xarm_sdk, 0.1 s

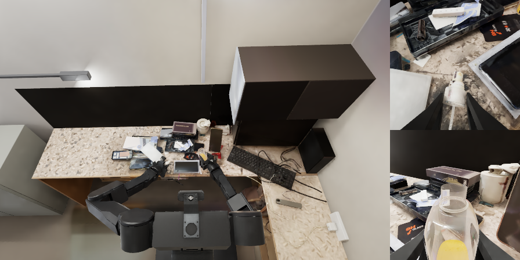R 527 -62 61, 87 50 0, 50 -87 0, 42. L 471 185 33, 69 -40 -60, -56 -82 -10, 28. Camera -135 -27 1310, 57 1 -82, -1 -100 -2
right.set_servo_cartesian([526.6, -62.0, 60.7, 68.5, -89.9, 141.4])
right.set_gripper_position(361)
left.set_servo_cartesian([471.4, 184.9, 32.7, -170.6, -52.3, -42.1])
left.set_gripper_position(238)

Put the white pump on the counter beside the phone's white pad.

right.set_servo_cartesian([526.7, -61.8, 60.7, 59.7, -89.9, 150.2])
right.set_gripper_position(257)
left.set_servo_cartesian([471.8, 185.1, 32.5, -170.5, -52.3, -42.1])
left.set_gripper_position(123)
